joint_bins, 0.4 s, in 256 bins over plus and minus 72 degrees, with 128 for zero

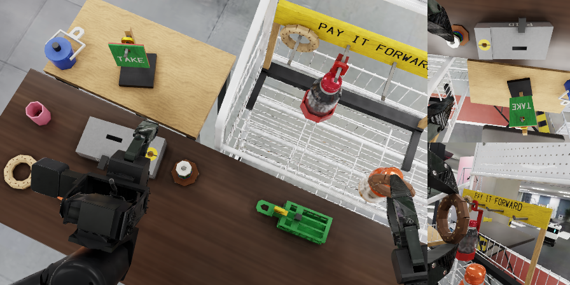R joints 1 -60 43 -132 -115 -26 -4, 461 -120 221, 87 48 -14, 1 -28 -96, 74. L joints 20 41 -17 -149 99 -50 77, 365 289 157, 60 8 -80, 79 9 61, 85. Camera 190 89 985, 27 12 -96, 40 -92 0

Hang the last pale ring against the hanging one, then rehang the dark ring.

128 128 128 128 128 128 128 162 151 138 161 133 158 130 124 231
